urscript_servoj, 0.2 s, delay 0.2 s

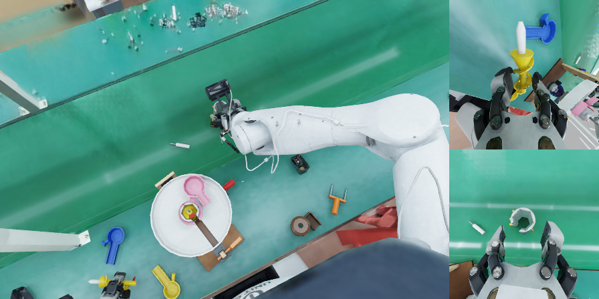R joints 5 -58 -32 -85 34 42 -1, 588 -173 106, 71 2 -71, 4 -100 0, 77. L joints -55 -18 109 -135 -77 0 29, 245 311 84, 47 -16 -87, 75 -46 48, 36. Camera 216 4 910, 29 -14 -95, -44 -90 0
servoj([0.0959, -1.0053, -0.5582, -1.4863, 0.5980, 0.7329, -0.0206]) # right
rq_move(92) # right
servoj([-0.9593, -0.3104, 1.9092, -2.3590, -1.3443, 0.0054, 0.5081]) # left
rq_move(178) # left

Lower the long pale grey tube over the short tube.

rq_move(93) # right
servoj([-0.9366, -0.3543, 2.0149, -2.3751, -0.9770, -0.1681, 0.5730]) # left
rq_move(255) # left
